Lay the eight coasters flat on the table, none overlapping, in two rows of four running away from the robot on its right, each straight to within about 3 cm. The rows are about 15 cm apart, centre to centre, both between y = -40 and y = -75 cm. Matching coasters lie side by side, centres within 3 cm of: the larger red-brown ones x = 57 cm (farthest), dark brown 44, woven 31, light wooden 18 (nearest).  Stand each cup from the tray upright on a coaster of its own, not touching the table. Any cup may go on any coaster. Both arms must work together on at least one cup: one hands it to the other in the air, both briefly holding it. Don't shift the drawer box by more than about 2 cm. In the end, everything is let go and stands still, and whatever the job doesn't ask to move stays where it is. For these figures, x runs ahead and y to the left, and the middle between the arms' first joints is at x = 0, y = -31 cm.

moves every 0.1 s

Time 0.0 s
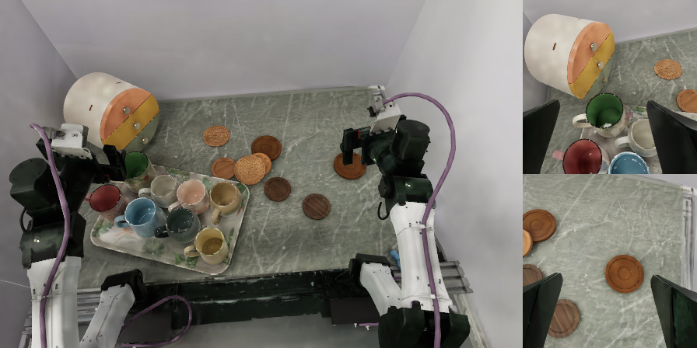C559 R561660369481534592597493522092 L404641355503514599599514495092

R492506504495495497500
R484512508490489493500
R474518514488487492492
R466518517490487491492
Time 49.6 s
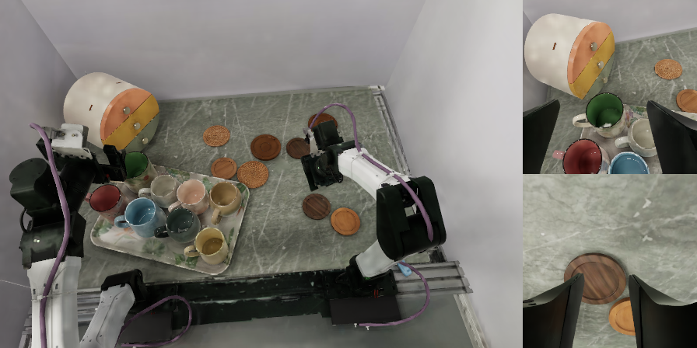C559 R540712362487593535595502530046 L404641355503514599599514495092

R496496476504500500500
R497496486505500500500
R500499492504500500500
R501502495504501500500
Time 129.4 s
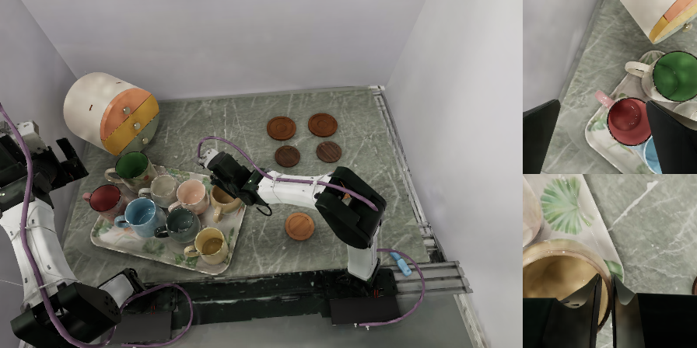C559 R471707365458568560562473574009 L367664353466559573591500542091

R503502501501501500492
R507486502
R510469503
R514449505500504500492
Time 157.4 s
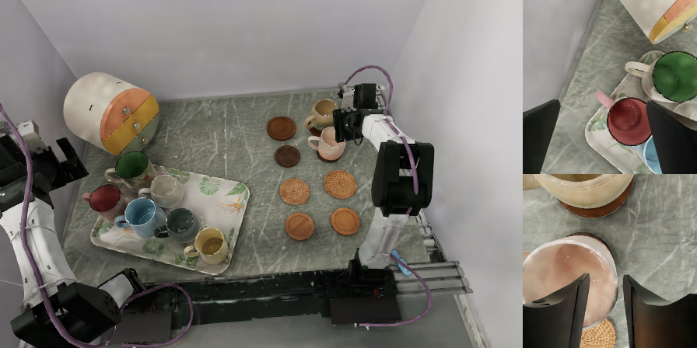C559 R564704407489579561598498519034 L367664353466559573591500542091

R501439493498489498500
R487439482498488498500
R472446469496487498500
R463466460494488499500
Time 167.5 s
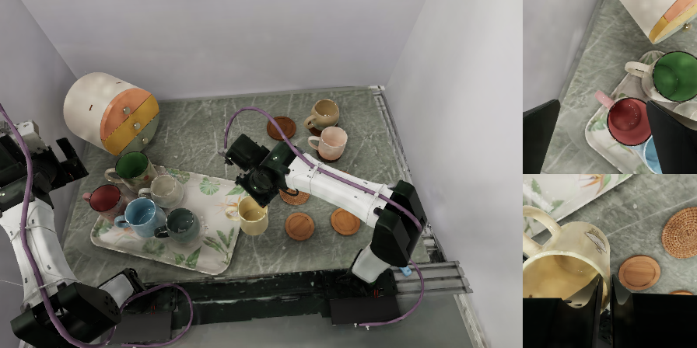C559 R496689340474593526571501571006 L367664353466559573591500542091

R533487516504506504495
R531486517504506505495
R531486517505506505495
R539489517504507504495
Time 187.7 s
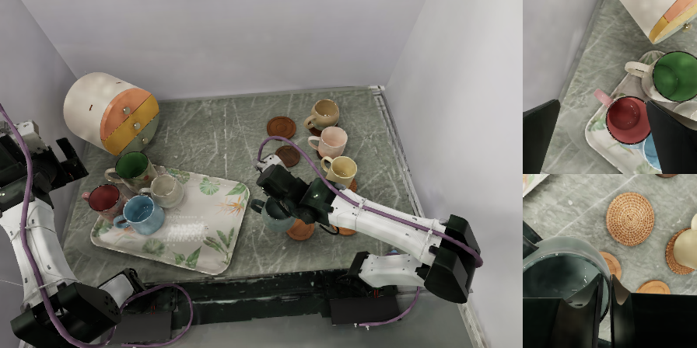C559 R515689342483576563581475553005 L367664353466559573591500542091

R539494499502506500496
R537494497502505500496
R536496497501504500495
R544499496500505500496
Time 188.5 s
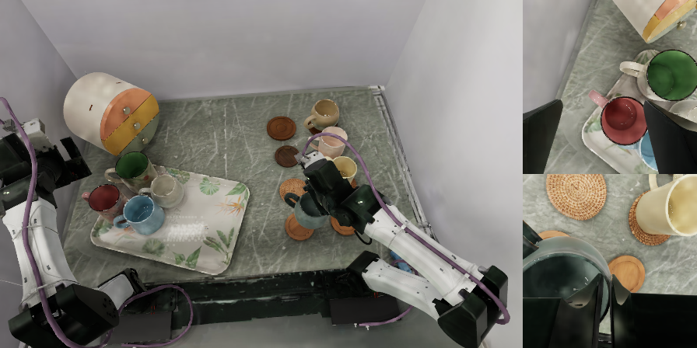C559 R540690342492575566588475539006 L372666356470560574593500537085

R533500495 L528514515501507501500
R528499495500501499495 L525510516502505501484
R525500496499500500495 L524507518504504502484
R530502496499502500495 L531511522504505502488
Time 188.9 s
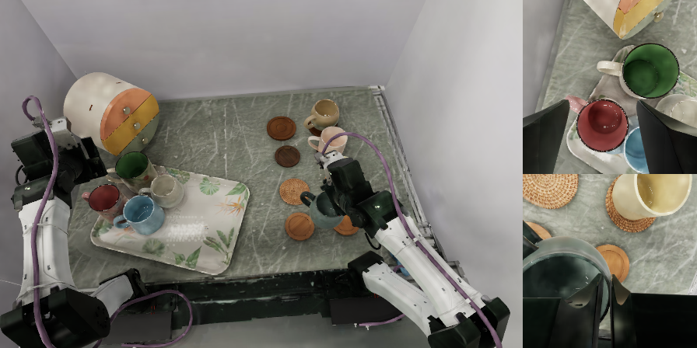C559 R551690341497575566591474533006 L382670361477560577596501528070

R526500497 L526510518503504501500
R521500496500500500495 L523511518503503501484
R520501498501500501495 L523513520503503501484
R526504498501502501495 L530518523502505501488
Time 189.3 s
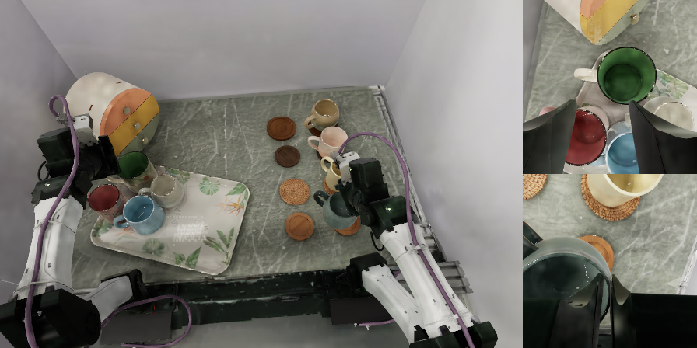C559 R561692341503576565593474526006 L391673366483558579598501520054

R520502499 L524515518501504501500
R513507501502502501495 L522516518502504501486
R508512504503503501495 L519515518503503501486
R509517505503506502495 L523518519503504501490
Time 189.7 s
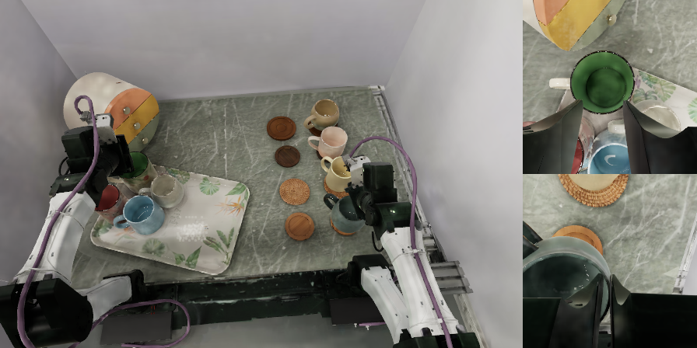C559 R567697339507578562594474521006 L399678371488558581599502513041

R509512506504506501495 L521517516502504500500
R505506509506504501495 L514516512503502500500
R502502511508502501495 L507514510503501500500
R501502511507502501495 L506514508
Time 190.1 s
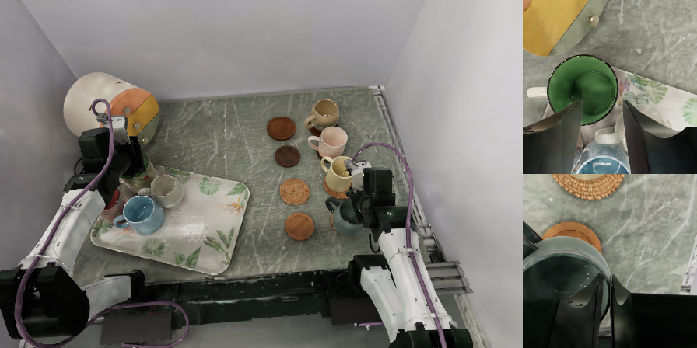C559 R568702338509579561595475518006 L404683375492557581600502508040

R501501509507502501495 L506514507502501501500
R500499510506502501495 L506512506
R501499510506502501495 L506511505
R500498509506502501495 L504510506502501501500
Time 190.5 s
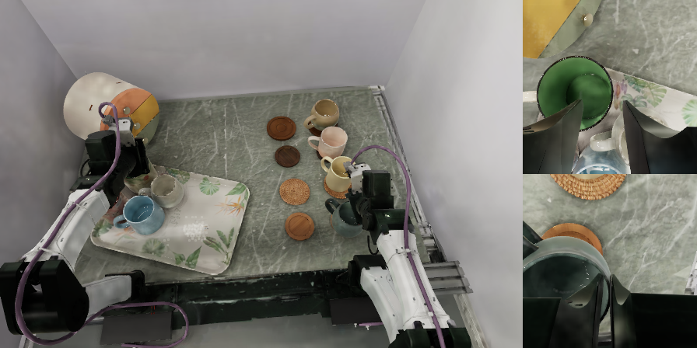C559 R568705339509578562595475518006 L406686376493557582600502507040

R501499509506502500495 L504511505
R501499508505502500495 L504511504
R501497508505502500495 L503508503
R500494508506502501495 L503505502
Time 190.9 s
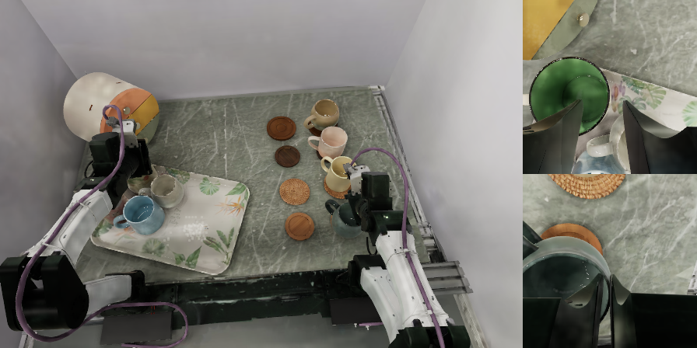C559 R569707339510578562595474517006 L406688377494556583600502506040

R500493508506502501495 L501504502
R500493508505502501495 L501504501
R500493507505501501495 L500505501
R500493507505501501495 L500505500
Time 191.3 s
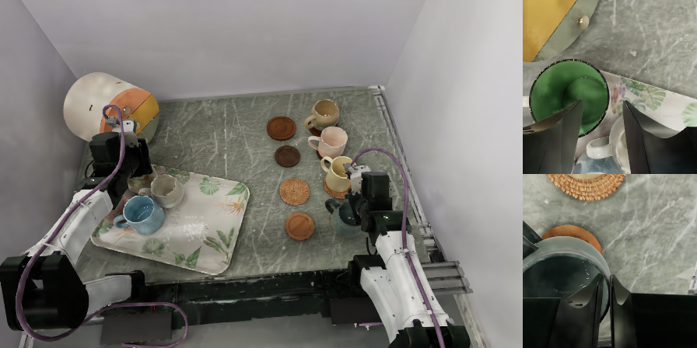C559 R569707339510577563595474516006 L406688377494555583600502506040

R500493507505501501495 L500505500
R499494505504501501495 L500503500
R499496504
R499498502
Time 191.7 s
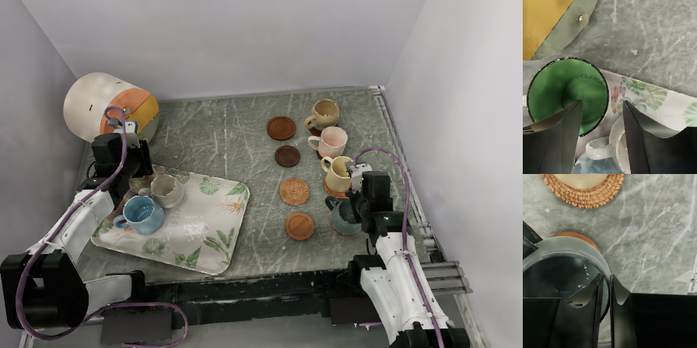C559 R569705340510575565596475514006 L407689377493556583600503506040

hold
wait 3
R500504500 L501505503
R501510500 L502510507
R501510500 L502518511
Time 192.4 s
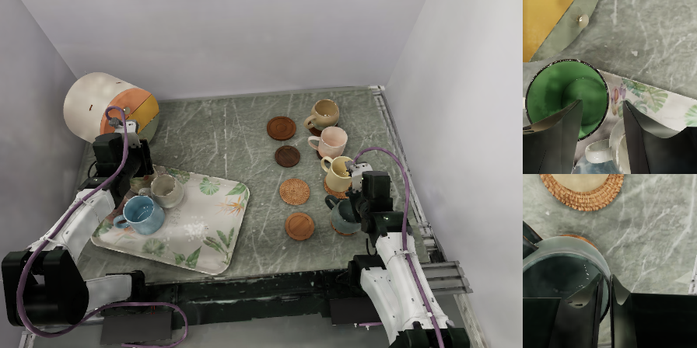C559 R569706341510574566596475514006 L407691378493556583600503506040

R500510499 L502522513
R500506499499499499529 L501523514
R500504499499499499529 L500521516
R497491495499496501526 L500519517503501499500
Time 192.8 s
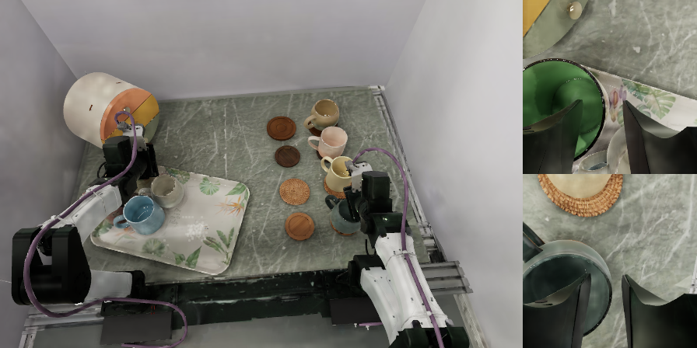C559 R569705342510572568596474513033 L407701381493558581600503506040

R494479488497493502500 L499518518504501499500
R494478487496493502500 L499510515504501499500
R492470486495490503500 L499503510504500500500
R491472482492489503500 L500500504
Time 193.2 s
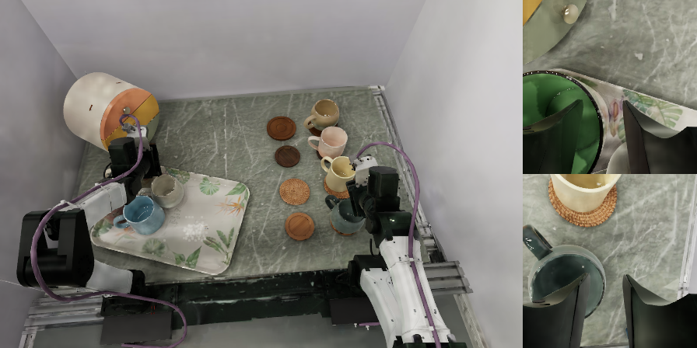C559 R568695343507568573596475515034 L407705385493557582600504506040

R491481479490489503500 L500498502
R483482488491488504500 L498498502501500499460
R475486496490486504500 L498498501500500499460
R475490498490487504500 L499499500500501499473
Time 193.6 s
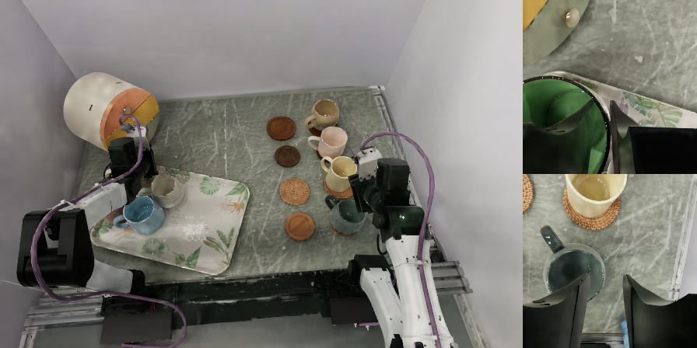C559 R565685343499568573595477522034 L407704385493555583600504506014

R469491506492485505500 L501486498500501499487
R466495509493485506500 L501472496500501499487
R466496509494486506500 L501465495500501499487
R464494513496485507500 L501451496500504500490
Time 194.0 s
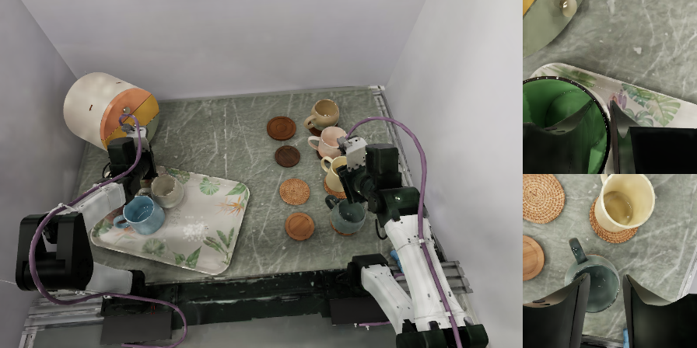C559 R556682348487571569592482536034 L407705382494560579600503505014

R464492516497486507500 L501435502504507500490
R464491518498486508500 L501424508508509500490
R462490520499485508500 L511420512511514501490
R462490520500485508500 L522425512511517501490
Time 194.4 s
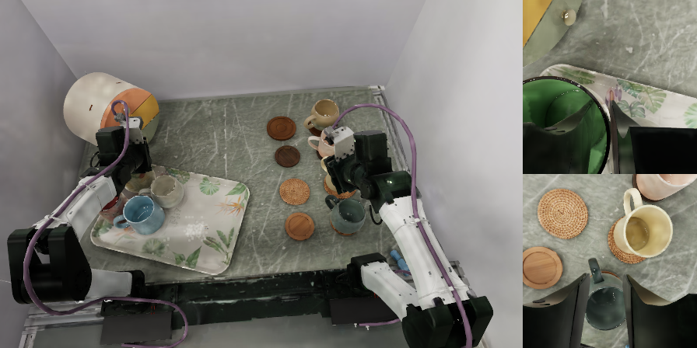C559 R547679354475570566588487546034 L408693382500562578600500499014

R462490520500484508500 L532432511509520502490
R461489520500484508500 L541445510509521501490
R462489520500484508500 L549454510509522501490
R462489519500484507500 L553463511509522501490
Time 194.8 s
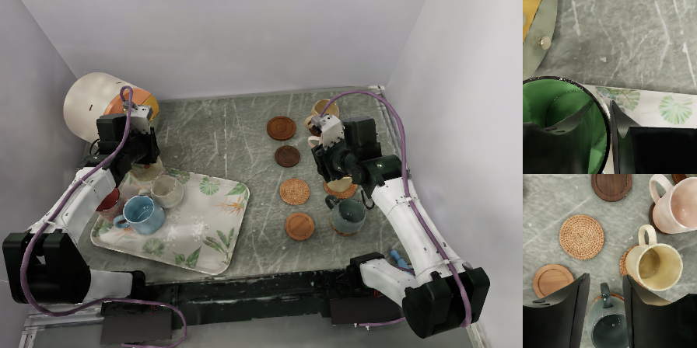C559 R537676361463567564582492556034 L419685383514561578598500482014

R469492513499486506500 L541468511508518501490
R470493512499486505500 L541472511508517500490
R469493513499485505500 L543474510508517499490
R465491515500483506500 L550475510509519499490
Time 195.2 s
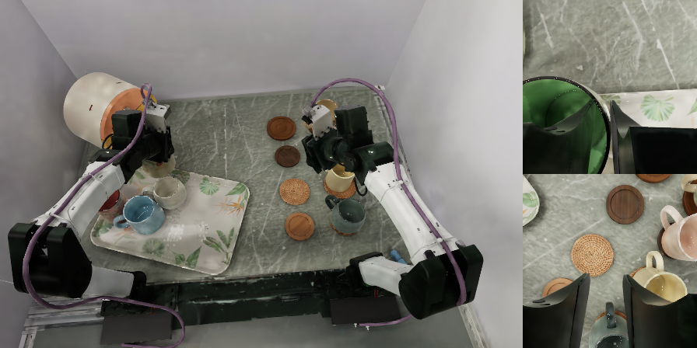C559 R529674367453565560577496564034 L430685384525562574595501468014

R470494512500485505500 L545474510509517498490
R470494511500485505505 L546475507509518498490
R468493511500484505505 L546476504508518497490
R464490515500483505500 L552477502508519497490
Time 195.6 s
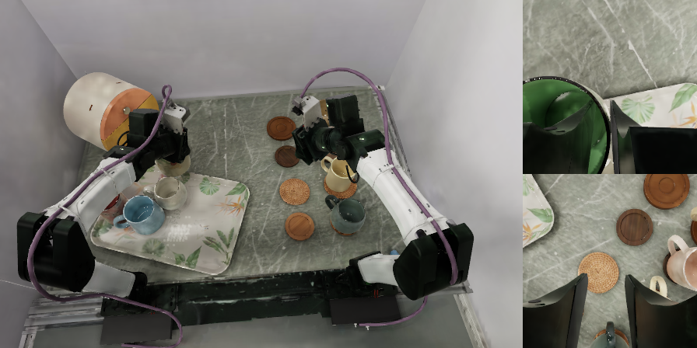C559 R522671373445562556571499571038 L443687383536563569589500454014

R469493511500485504500 L544473504509517497490
R470494510500484504500 L544468503511517497490
R469494510500484505500 L544465502512517496490
R465492514500482505500 L548465500513518497490
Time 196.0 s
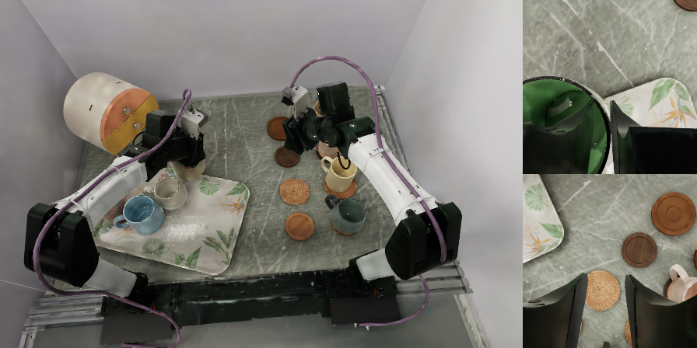C559 R515669377438559552564501577038 L452689381544564563583498444014

R469495509500484504500 L544466501512517496490
R470496507500484505500 L545467498512517495490
R470495506499483505500 L544466497512518495490
R467493510500481506500 L548466494513519495490
